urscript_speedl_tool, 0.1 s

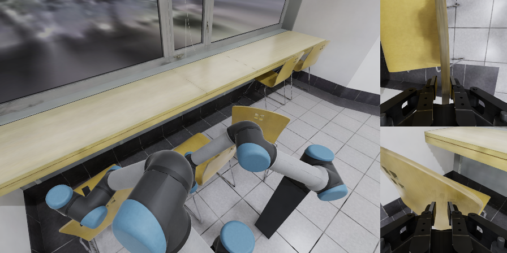R -278 897 540, -88 47 8, 9 0 100, 20. L -486 875 356, -17 97 18, 62 24 -75, 20. Camera 941, 0 68 74, 100 0 0

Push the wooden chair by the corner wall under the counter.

speedl(in_tool([0.017, 0.040, 0.034, -0.02, 0.03, 0.04]), a=5) # right
rq_move(195) # right
speedl(in_tool([0.002, -0.058, 0.015, 0.00, 0.03, 0.04]), a=5) # left
rq_move(194) # left
